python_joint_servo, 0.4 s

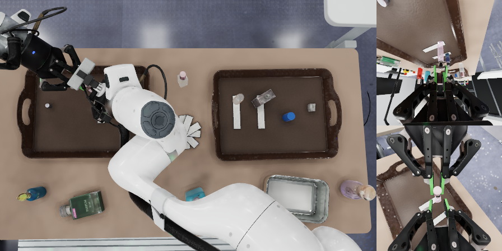R joints 36 52 13 -66 2 155 -20, 633 242 100, 33 58 -74, 87 -50 -1, 38. L joints 37 50 -55 -72 -2 92 -70, 649 278 140, -33 -58 -75, 87 -50 0, 18. Camera 465 13 854, 10 -3 -99, 0 -100 3
right.servo_j([0.636, 0.899, 0.226, -1.154, 0.042, 2.698, -0.348])
right.gripper.move(0.038)
left.servo_j([0.640, 0.881, -0.959, -1.249, -0.035, 1.603, -1.228])
left.gripper.move(0.018)

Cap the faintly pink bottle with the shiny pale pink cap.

right.servo_j([0.636, 0.900, 0.226, -1.153, 0.042, 2.697, -0.349])
left.servo_j([0.622, 0.935, -0.956, -1.191, -0.053, 1.571, -1.222])
left.gripper.move(0.000)
